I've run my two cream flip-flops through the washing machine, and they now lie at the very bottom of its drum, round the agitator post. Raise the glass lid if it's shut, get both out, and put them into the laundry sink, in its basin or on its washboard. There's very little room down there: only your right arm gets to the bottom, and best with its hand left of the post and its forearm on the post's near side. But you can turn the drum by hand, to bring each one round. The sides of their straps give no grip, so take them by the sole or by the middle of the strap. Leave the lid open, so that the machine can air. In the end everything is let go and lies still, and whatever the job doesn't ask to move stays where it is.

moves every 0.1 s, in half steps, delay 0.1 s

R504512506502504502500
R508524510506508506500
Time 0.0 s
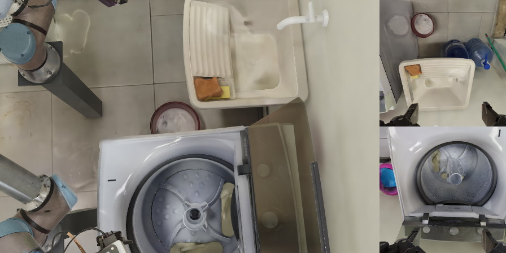C581 R466764211550587502494501600087 L458764389551586503495499600087

R521558525515520513492
R532590537521532521492
R545628554531544531483
R553656566538554536483
R562676575542560540481
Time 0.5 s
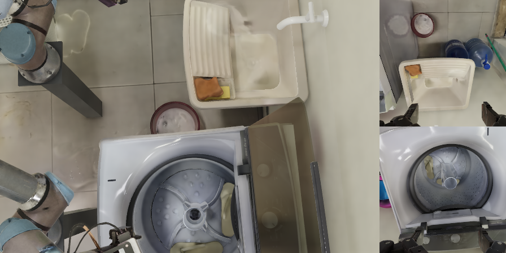C581 R470774215543590505506492599080 L458764389551586503495499600087

R564688581544564544482
R566696585546568546481
R566698587546568548483
R566700589546570548482
R568700589548570548483
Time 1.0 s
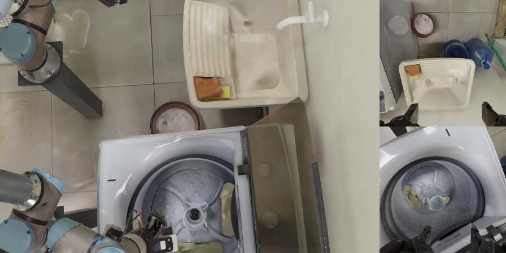C581 R480801227525596515542475587057 L458764389551586503495499600087

R568700589548570548482
R568700589548570548483
R568700589548570548481
R568700591548570548483
R568700591548570548481
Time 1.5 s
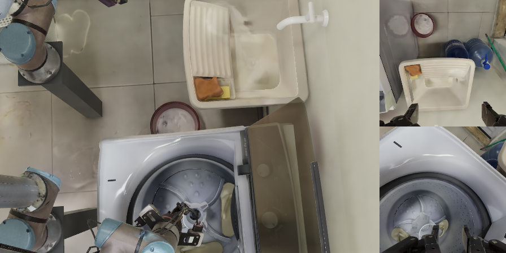C581 R491831240511594533576471558036 L458764389551586503495499600087

R568700591548570548483
R568700589548570546482
R568700589548568546483
R564696589546566544483
R562694587544562542484
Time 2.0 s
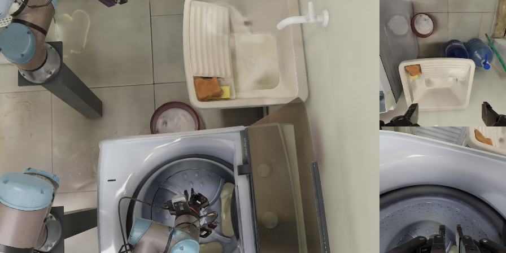C581 R502861253505584554597482519015 L458764389551586503495499600087

R554682582536550534489
R544670578529540529490
R531658573519526519500
R521648569513516511500
R515622569506508506500
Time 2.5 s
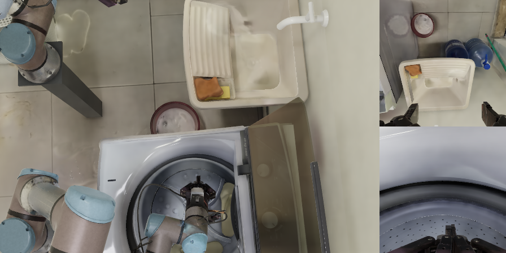C581 R509888265506574566600498493000 L458764389551586503495499600087

R511598568
R509566570
R509542572
R507522560
R506512550
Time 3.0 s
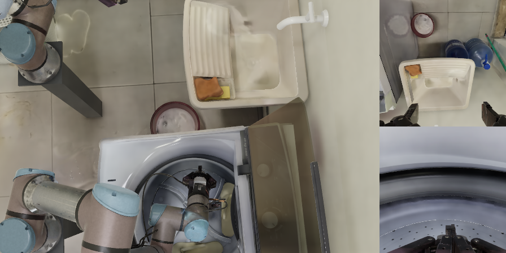C581 R511902275506573568599501490000 L458764389551586503495499600087

R506506538
R505502530
R505500524
R503500520
R503500516
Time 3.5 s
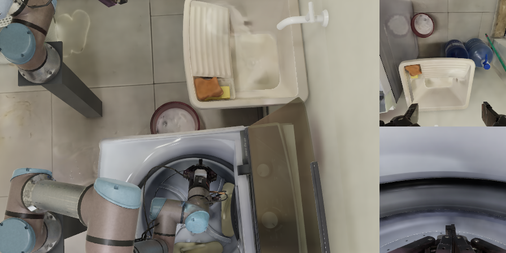C581 R511903281506573568599501490000 L458764389551586503495499600087

R503500514
R503500512
R503500512
R502500510
R502500508
